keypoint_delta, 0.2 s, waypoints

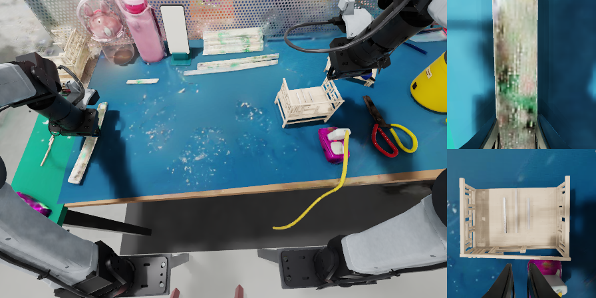R 254 354 354, -5 95 32, 99 0 15, 13. L -378 524 297, -6 99 14, 100 7 -1, 28. Camera 543, 0 91 42, 100 0 0

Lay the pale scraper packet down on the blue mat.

R500500500504500501496500499 L512491498467498506523501505
